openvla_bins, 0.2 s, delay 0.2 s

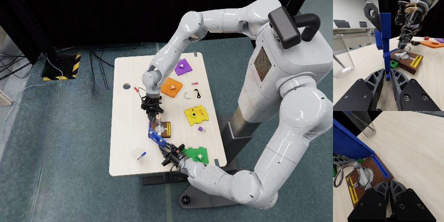R -78 56 1194, -7 89 45, -76 -34 55, 0. L -25 181 1113, -66 -42 63, 72 -58 37, 12. Camera 1071, 0 -50 -86

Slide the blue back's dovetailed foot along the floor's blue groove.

128 128 128 128 128 128 0 128 127 128 128 128 128 0
